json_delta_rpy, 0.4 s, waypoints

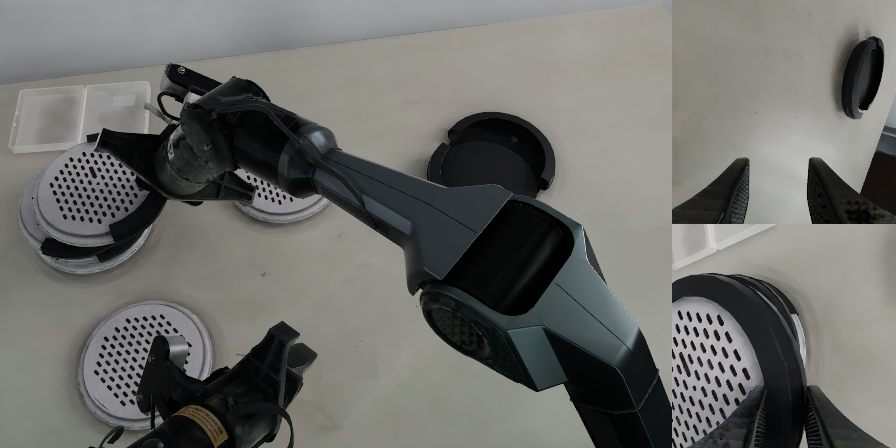R 431 100 123, 36 43 -83, -21 -83 -52, 23. L 200 -18 111, 53 -57 -63, 43 -46 78, 33. Camera 7 -28 709, 50 -8 -86, -16 -99 0

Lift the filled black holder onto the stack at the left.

{"right": {"position": {"x": 15.2, "y": 45.3, "z": -11.8}, "rotation": {"roll": 0.4, "pitch": -0.8, "yaw": -6.7}, "grip": 0.00}, "left": {"position": {"x": 0.4, "y": -0.1, "z": 0.4}}}
